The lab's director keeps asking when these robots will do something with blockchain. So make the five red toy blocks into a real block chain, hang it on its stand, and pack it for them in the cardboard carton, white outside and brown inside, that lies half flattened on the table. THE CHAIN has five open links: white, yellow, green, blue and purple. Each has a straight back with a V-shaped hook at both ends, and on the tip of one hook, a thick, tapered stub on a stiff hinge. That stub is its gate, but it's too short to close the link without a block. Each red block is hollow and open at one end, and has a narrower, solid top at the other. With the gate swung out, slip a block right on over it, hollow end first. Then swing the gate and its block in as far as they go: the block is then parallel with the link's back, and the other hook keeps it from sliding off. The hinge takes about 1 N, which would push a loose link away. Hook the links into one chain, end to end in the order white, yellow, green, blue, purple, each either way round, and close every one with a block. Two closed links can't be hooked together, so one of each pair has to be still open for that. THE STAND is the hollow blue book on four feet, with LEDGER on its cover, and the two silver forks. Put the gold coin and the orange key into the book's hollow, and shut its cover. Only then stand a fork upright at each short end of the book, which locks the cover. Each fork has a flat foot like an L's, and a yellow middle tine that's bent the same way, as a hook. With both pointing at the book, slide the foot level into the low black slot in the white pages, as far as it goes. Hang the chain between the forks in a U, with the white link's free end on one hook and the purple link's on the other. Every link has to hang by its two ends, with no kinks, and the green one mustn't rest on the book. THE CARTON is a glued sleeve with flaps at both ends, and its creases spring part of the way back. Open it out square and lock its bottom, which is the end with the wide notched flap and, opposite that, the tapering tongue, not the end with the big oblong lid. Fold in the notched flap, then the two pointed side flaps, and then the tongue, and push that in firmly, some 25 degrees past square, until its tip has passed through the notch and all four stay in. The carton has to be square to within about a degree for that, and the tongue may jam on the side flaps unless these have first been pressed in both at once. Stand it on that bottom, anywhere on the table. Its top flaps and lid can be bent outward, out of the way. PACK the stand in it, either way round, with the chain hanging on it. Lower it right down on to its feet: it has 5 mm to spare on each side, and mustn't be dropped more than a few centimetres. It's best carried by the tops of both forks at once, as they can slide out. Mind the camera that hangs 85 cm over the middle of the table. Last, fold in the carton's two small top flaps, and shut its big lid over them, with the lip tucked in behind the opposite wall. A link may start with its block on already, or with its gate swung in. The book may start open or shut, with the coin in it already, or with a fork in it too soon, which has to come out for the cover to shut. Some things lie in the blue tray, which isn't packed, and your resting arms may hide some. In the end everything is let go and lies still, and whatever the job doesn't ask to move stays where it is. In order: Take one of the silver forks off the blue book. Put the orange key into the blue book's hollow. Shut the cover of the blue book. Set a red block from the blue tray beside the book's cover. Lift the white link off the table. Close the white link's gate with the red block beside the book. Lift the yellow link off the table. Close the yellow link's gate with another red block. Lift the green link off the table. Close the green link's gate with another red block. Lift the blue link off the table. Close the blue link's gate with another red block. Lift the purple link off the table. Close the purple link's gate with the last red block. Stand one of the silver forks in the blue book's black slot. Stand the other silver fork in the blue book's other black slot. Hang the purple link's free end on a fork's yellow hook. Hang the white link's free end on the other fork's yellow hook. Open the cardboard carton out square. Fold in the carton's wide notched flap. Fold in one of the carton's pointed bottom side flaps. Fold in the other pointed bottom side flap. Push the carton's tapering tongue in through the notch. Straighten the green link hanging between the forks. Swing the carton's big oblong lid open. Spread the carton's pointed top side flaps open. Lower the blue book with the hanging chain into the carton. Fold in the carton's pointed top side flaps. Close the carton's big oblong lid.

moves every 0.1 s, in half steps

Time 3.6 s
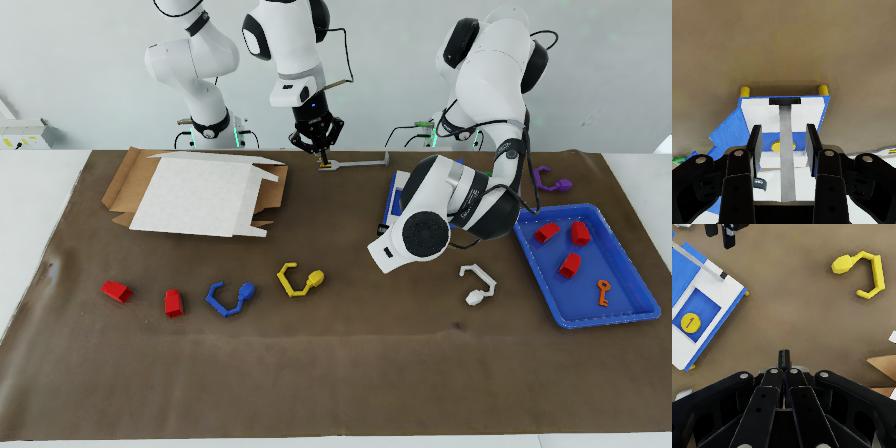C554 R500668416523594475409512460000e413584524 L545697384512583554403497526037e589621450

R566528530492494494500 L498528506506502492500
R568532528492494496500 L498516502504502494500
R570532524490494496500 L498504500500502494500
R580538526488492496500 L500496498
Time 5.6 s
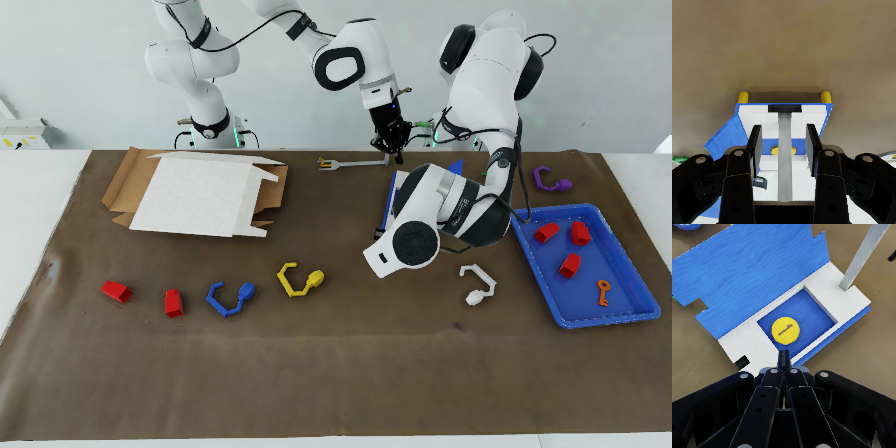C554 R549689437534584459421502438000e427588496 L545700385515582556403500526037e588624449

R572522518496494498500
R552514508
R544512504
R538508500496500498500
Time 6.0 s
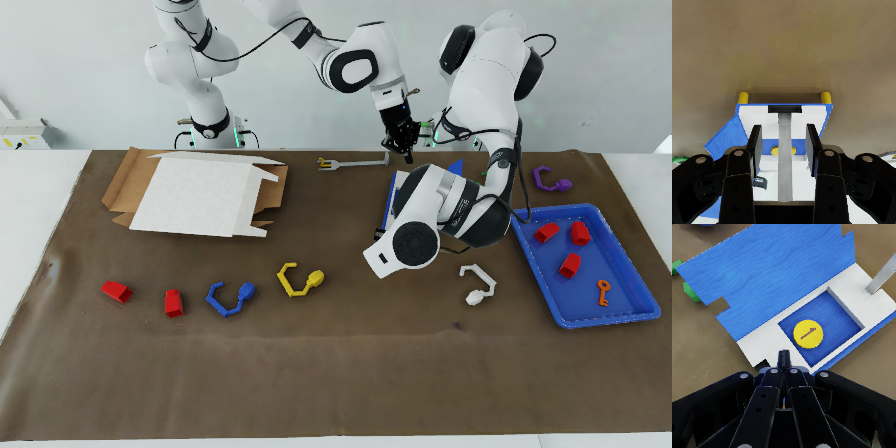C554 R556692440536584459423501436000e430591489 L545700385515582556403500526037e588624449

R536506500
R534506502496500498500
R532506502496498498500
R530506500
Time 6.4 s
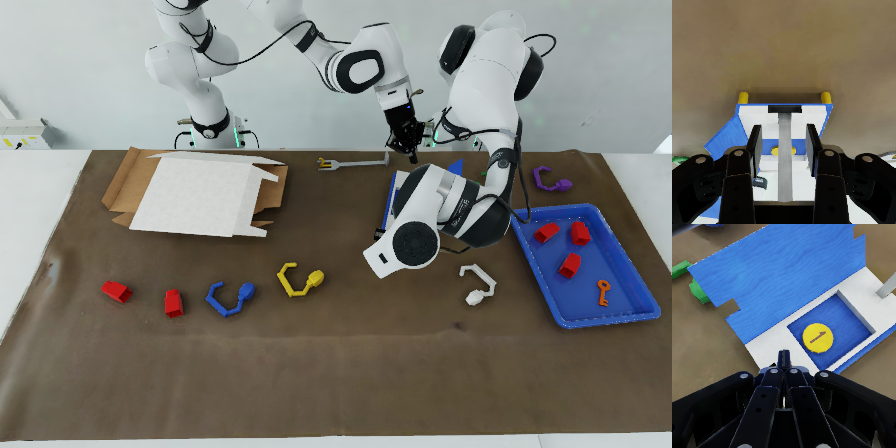C554 R559693441536583458424500435000e432592487 L545700385515582556403500526037e588624449

R530506500
R528506500496500498500
R524504498
R520502496
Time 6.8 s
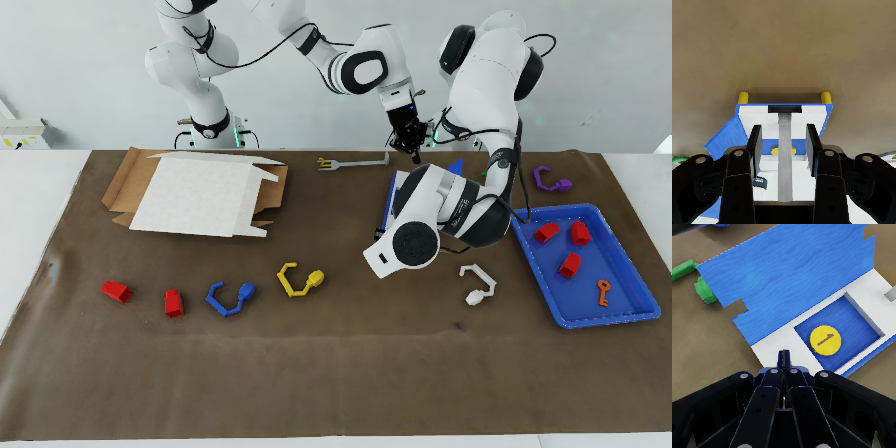C554 R561694442537583458425500434000e433593486 L545700385515582556403500526037e588624449

R514500494
R512498492
R512498494
R512498494
R512498494
R512498494
R512498494
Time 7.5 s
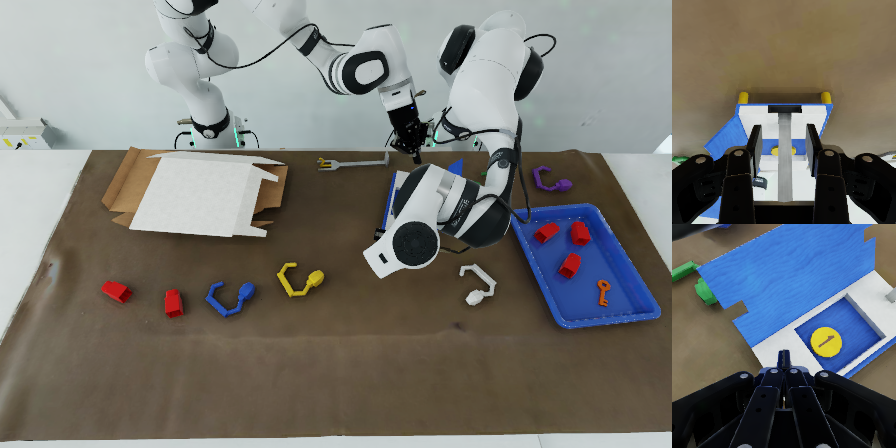C554 R562694442537582457424500434000e434593485 L545700385515582556403500526037e588624449

R510498496
R508500498
R504500498
hold
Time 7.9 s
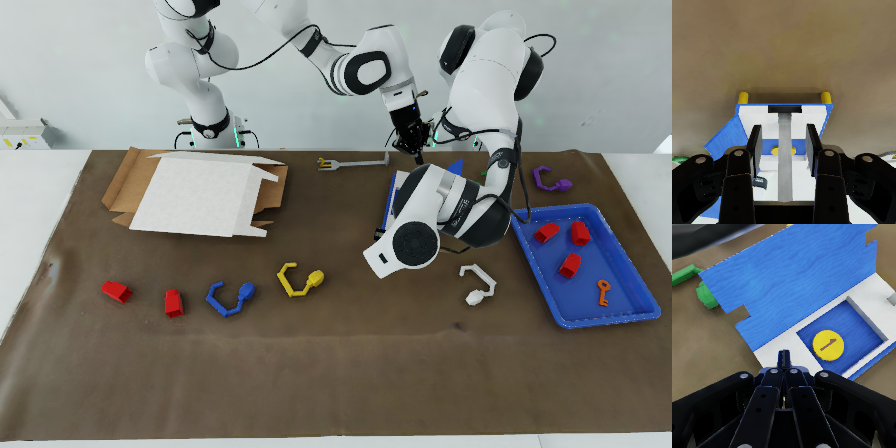C554 R563694442537582457424500435000e435594484 L545700385515582556403500526037e588624449

hold
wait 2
R498520502 L504506512
R498542504 L506514524
R496562508 L510524540
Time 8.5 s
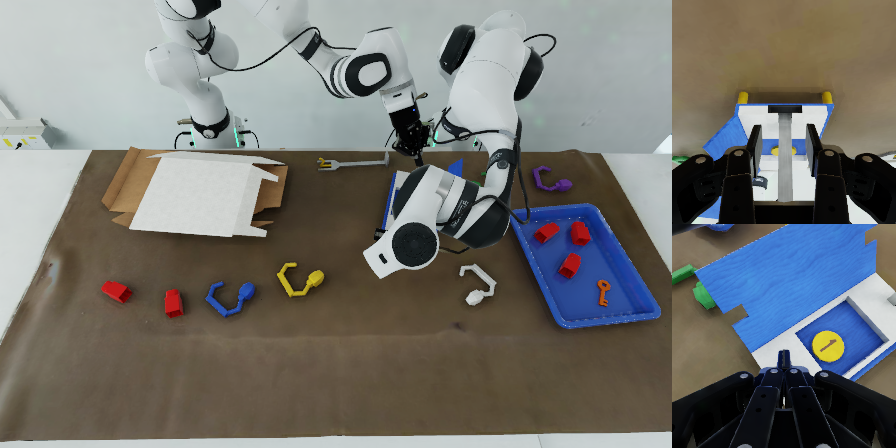C554 R563697441537581455424499435000e435595484 L545701386515581556403500526037e588623449

R496572512504498498500 L512530548
R496558512 L510522544
R498534510 L512514548
R498512506 L510508548
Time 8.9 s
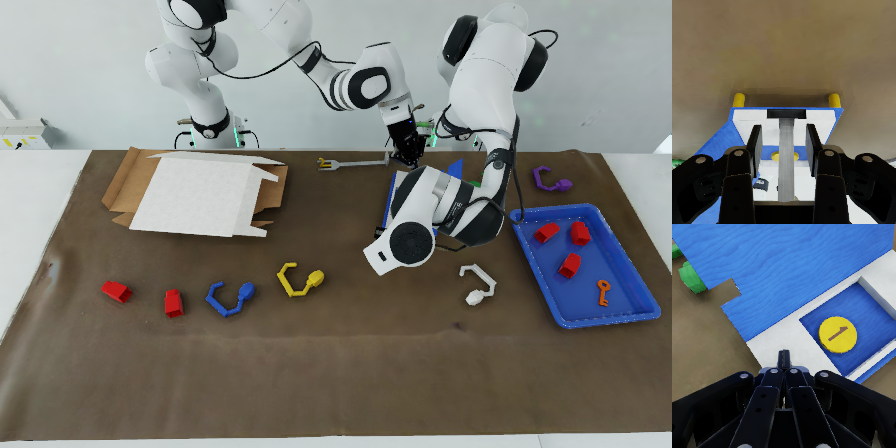C554 R563706442537582456424500435000e438598480 L547705390517581557404502527037e589619452

R498498506 L508506544
R498494504 L506504542
R498494504 L502502540498498506500
R498494504 L500500538498498506500
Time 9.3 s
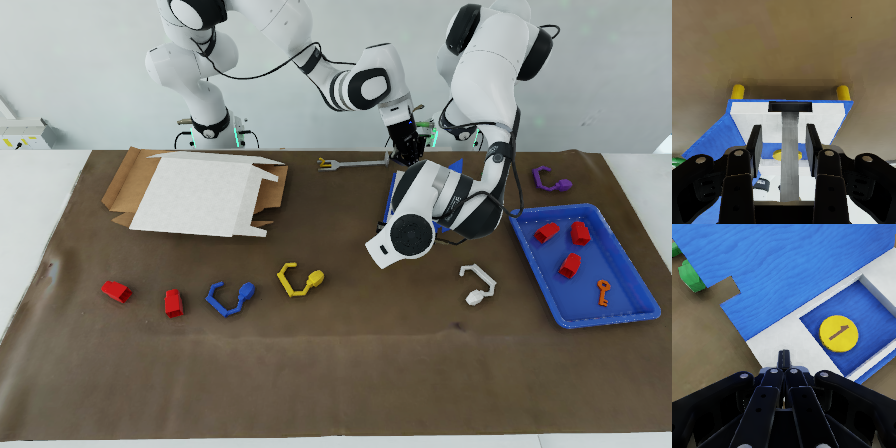C554 R563706442537582457424500435000e438598480 L549706394518581556404503527037e590615455

R498494504 L498500532498498506500
R498494504 L498500532498496506500
R496494504 L498500530498496506500
R496496502 L498498528498496508500
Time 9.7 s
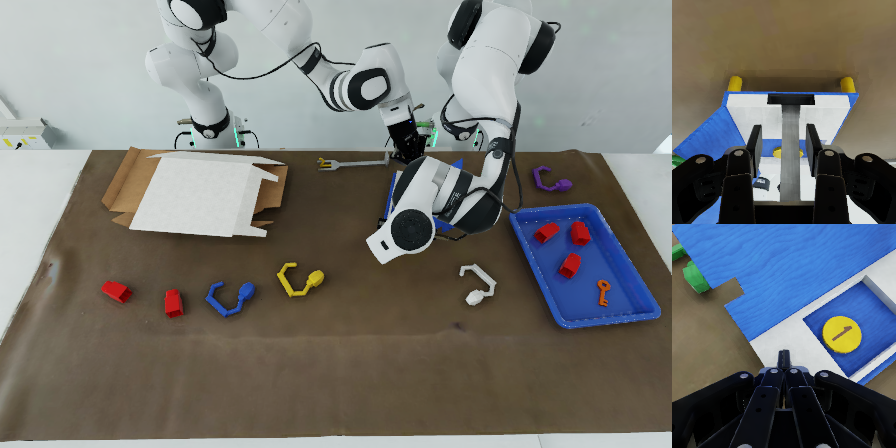C554 R563706443538582458425501434000e438598480 L549706397518581556404503527037e591613457

R494496500 L496498524498496508500
R492496500 L494498518498498508500
R492496500 L492498516498498506500
R492496500 L490500514498498506500
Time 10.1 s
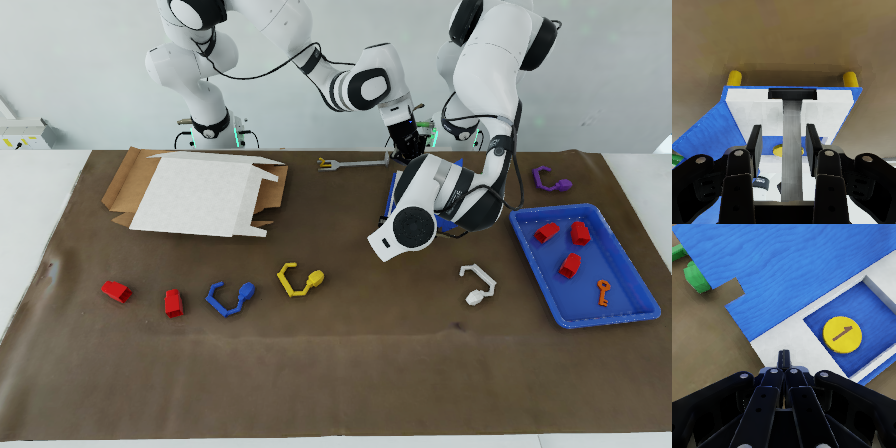C554 R564705443539582458425502434000e438598480 L550706398518581557404503527037e592611457

R492496500 L490500512498498506500
R492496500 L492500512498498506500
R492496500 L492500510498498506500
R492496500 L492500510498498506500
R492496500 L492500510496498506500
R492498500 L492500510496498506500
R492498500 L492500510498498506500
R494498502 L492498512498498506500
R496500500 L492498512498498506500
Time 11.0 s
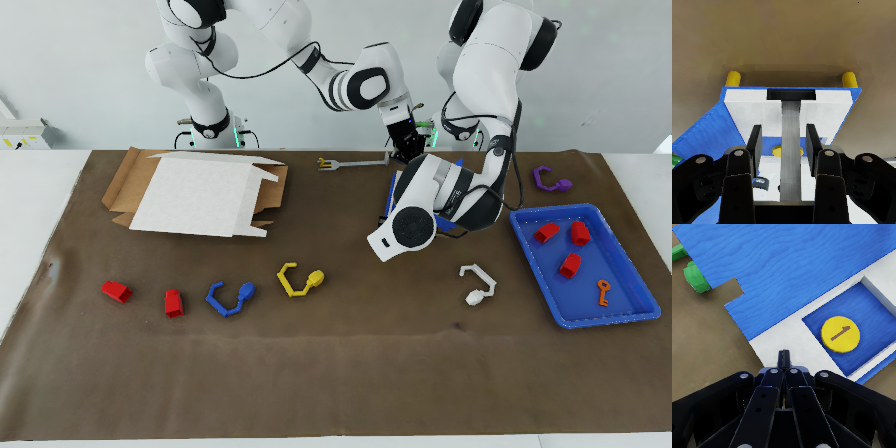C554 R563705443539582457425501434000e438597480 L550706398518581556404502527037e592611457

R496500500 L492498512498498506500
L492498512498498506500
L492498512498498506500
L494498510498498506500
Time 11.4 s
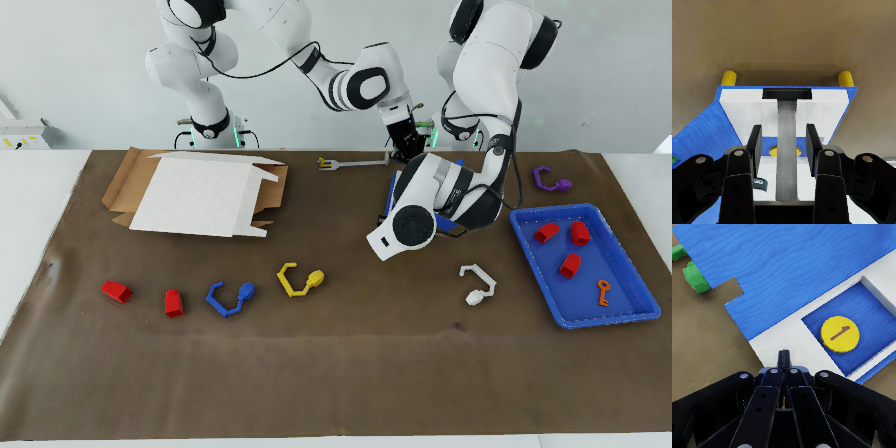C554 R563705442539582457425501434000e438597480 L549706399517581556404501526037e592611458

L498498508
L500498504
hold
hold
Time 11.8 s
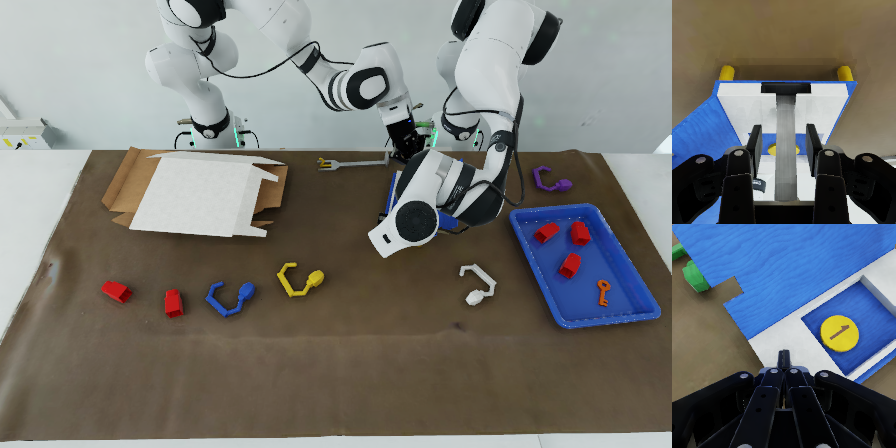C554 R563705443538582457425501434000e438597481 L549706400516582556403501526037e593609459

hold
L496502498
hold
hold
L498502498
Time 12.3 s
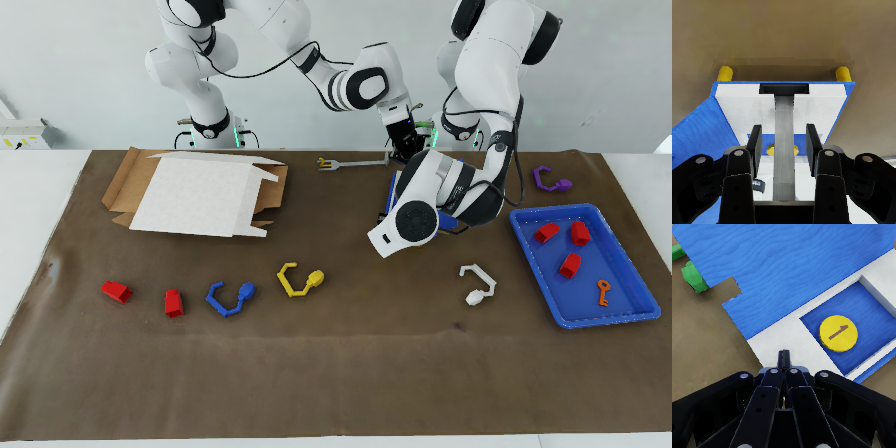C554 R562705442538582457425501434000e438597481 L549706400515582556403500526037e593609459

L498502498500500500462
L498502498500500500462
L498502498500500500464
L498502498500500500481
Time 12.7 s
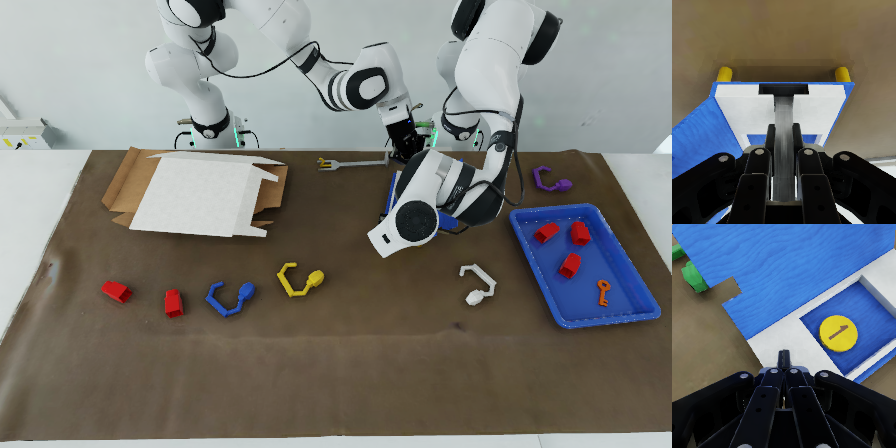C554 R562705442538582457425501434000e438597481 L549706400515582556403500526014e593609459

L498502498500500500485
L498502498500500500485
L498502498500500500485
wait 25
R500514500
R500528500
R502536500
R504542498
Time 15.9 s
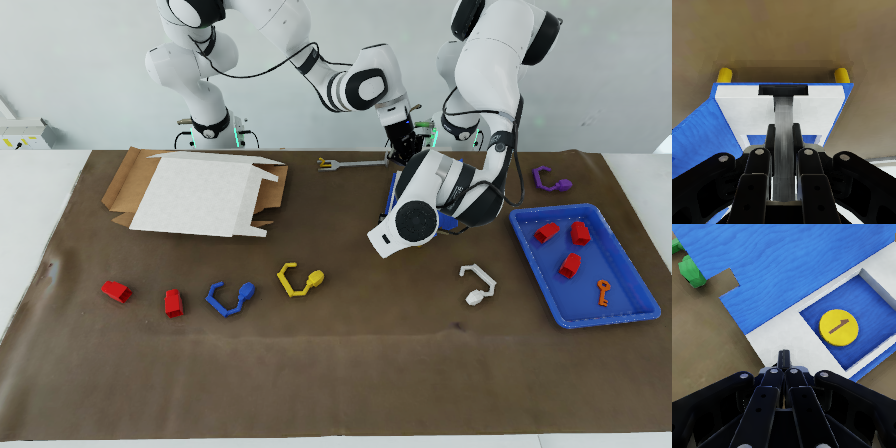C554 R561707443538582457424501435000e438597480 L549706400515582556403500526014e593609459

R508536496
R512528496
R514520498
R516516498
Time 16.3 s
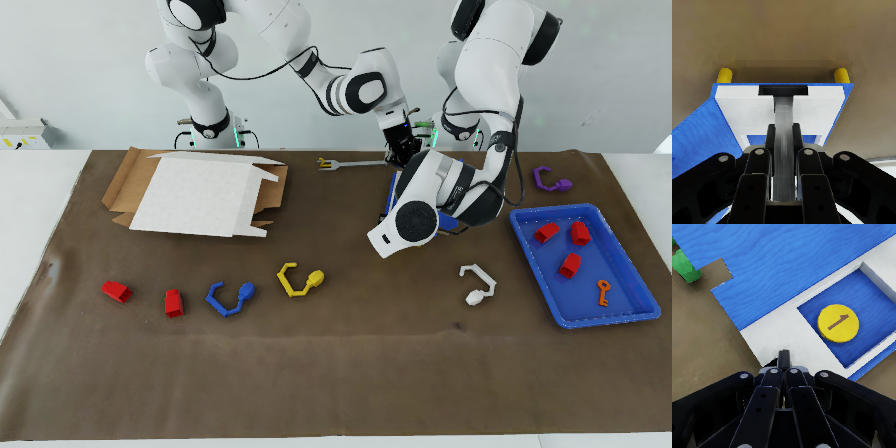C554 R561709443538582457424501435000e438598480 L548706400515582556403500526014e593609459

R514516498 L500502496
R514516498 L498502492
R514516500 L496502486
R514516500 L496502480
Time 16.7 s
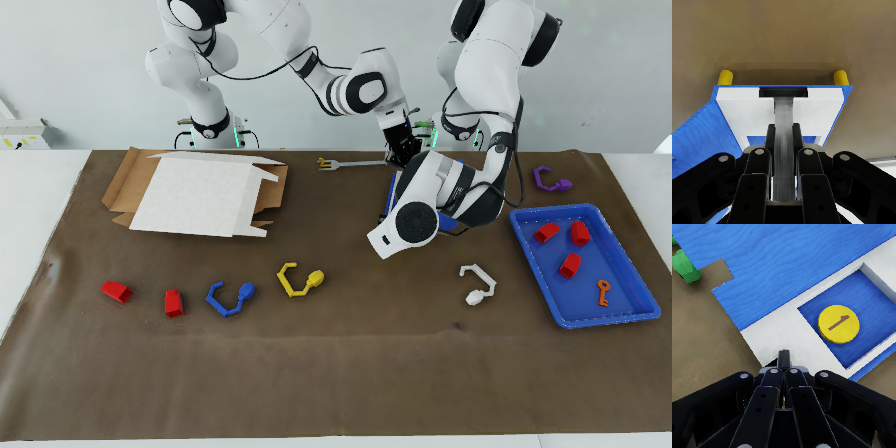C554 R561709443538582457424501435000e438598480 L548706399515582555403500525014e592610459

R514516500 L494502476
R514516500 L494502472
R514516500 L494502468
R514516500 L494502464
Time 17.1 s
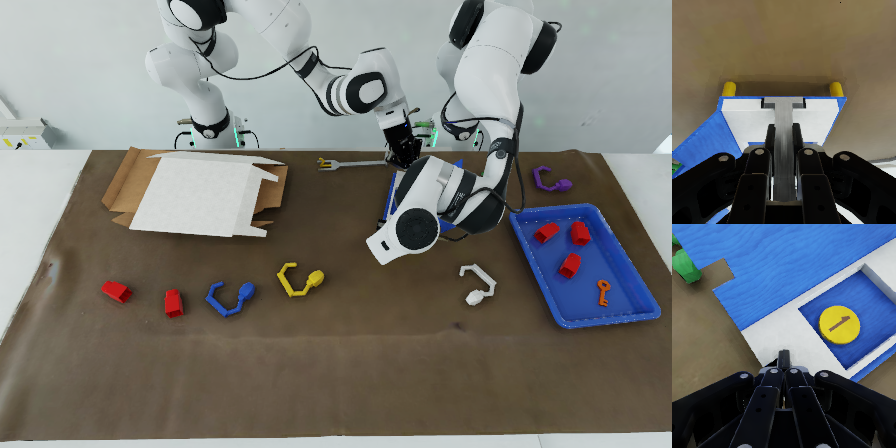C554 R561709443538582457424501435000e438598480 L547706395513582556403499525014e592613456

R514516500 L494502460
R512516500 L494502460
R512516500 L498502466
R510516498 L500502468
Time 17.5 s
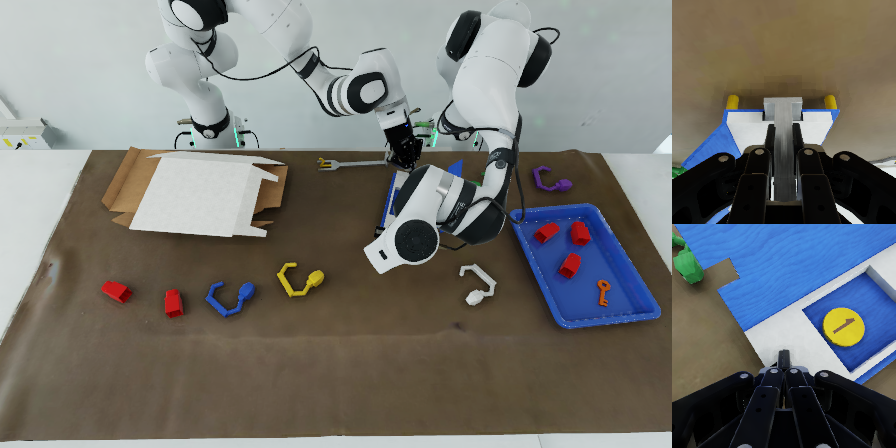C554 R562709443538582457424501435000e439598480 L545706390512582557403498524014e590618452

R508514498 L502502470498502494490
R506510496 L504502472498502494490
R504510498 L506500474498502494490
R504510498 L508500474498504494490
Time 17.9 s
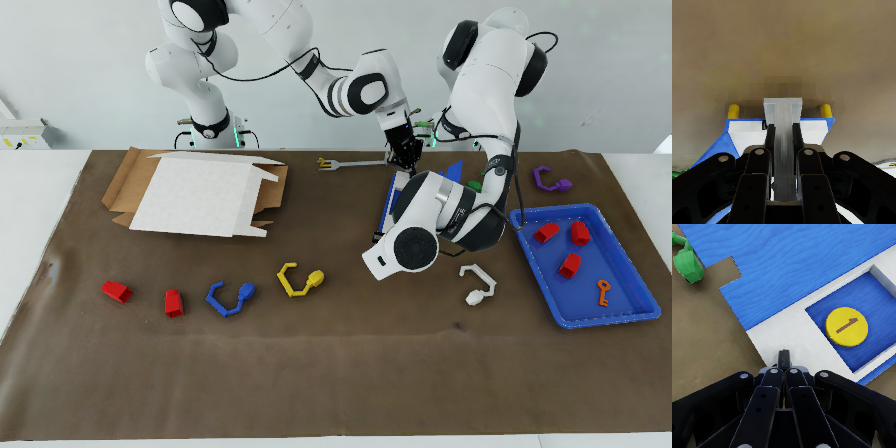C554 R562710443538582457424501435000e439599479 L543707387511582556403497524015e589622450

R504510498 L510498478498504492490
R504510498 L512496480498504492490
R504510498 L514494486500504492490
R504510498 L518488492500504492490
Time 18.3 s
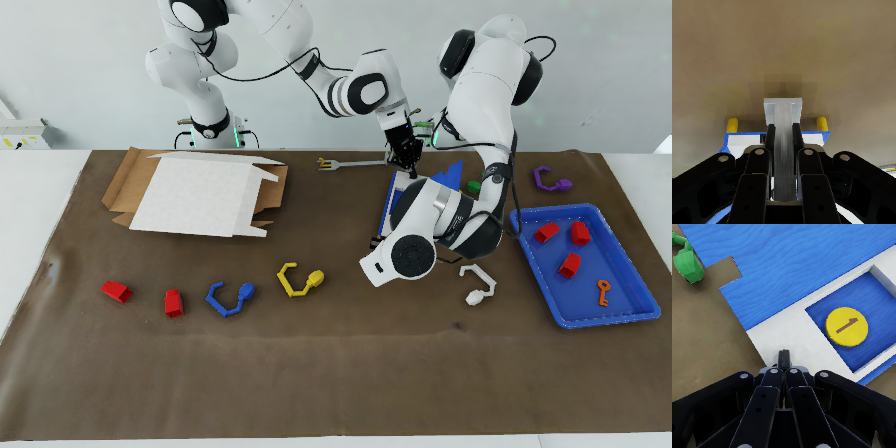C554 R562710443538582457424501435000e439599479 L542709384511582556403496524015e588626448

R504510498 L522482498500504490490
R504510498 L522478500500504490490
R504510498 L524476502500504490490
R504510498 L524476502500504490490
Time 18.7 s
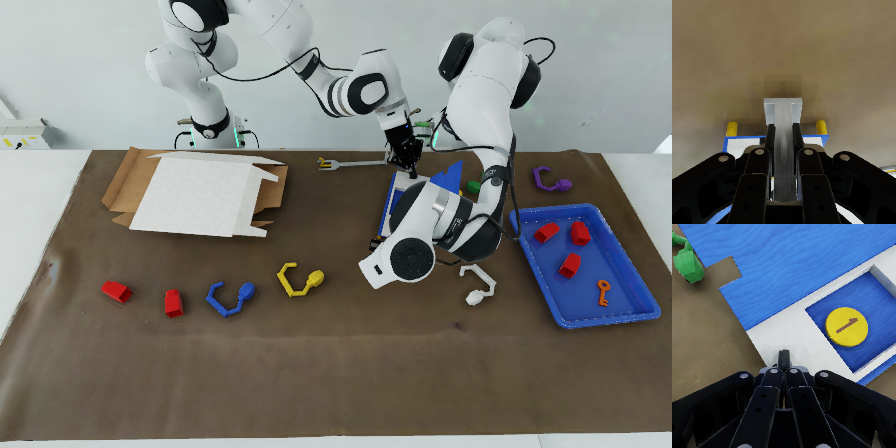C554 R562710443538582457424501435000e439599479 L541709384511582556403496524015e588627447

R504510498 L524476502500504490490
R504510498 L524478502500504490490
R504510498 L524478504500504490490
R504510498 L524478504500504490490
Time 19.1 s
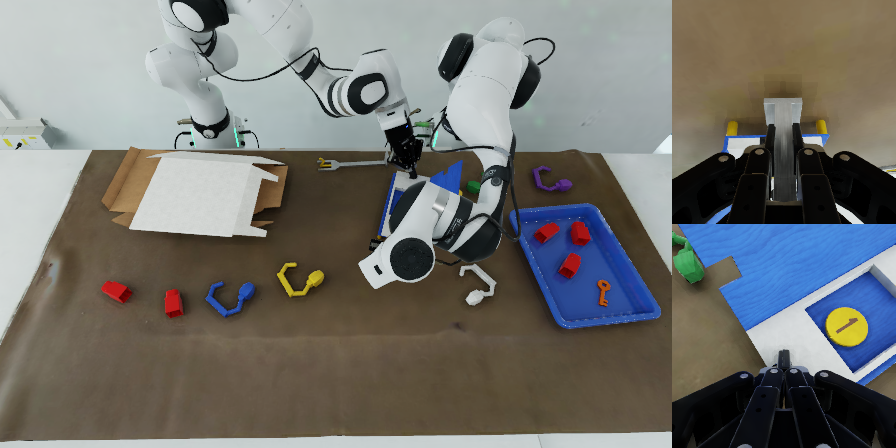C554 R562710443538582457424501435000e439599479 L541709384511582556403496524015e587627447

R504510498 L524478504500504490490
R504510498 L524478502498504490490
R504510498 L524478502498502490490
R504510498 L524478502498502492490
R504510498 L524478502500502492490
R504510498 L524478502500502492490
R504510498 L524478502500502492490
R504510498 L524478504500502492490
R504510498 L524478504500502492490
R504510498 L520480504498504492490
R504510498 L518480504498504492490
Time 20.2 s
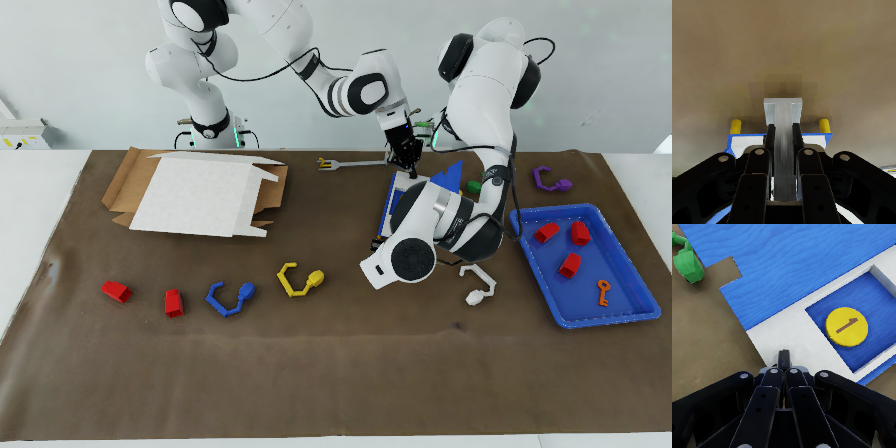C554 R562710443538582457424501435000e439599479 L542709384512582556403497524014e587628447

R504510498 L518480504498504492490
R504510498 L516480504500504494490
R504510498 L518480504500502494490
R504510498 L518480504500502494490
R504510498 L518482504500502494490
R504510498 L516482506500502494490
R504510498 L516482506500502494490
